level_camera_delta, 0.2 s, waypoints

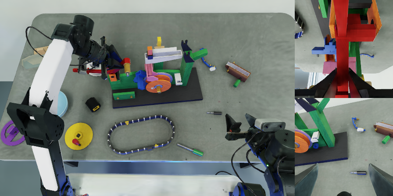R 279 648 237, -23 45 87, 96 27 11, 69. L -98 647 436, 68 73 7, -10 0 99, 14. Camera 851, -1 90 43, 100 1 0

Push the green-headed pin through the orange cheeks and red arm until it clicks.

R500500500500500500501 L501509500500500500486
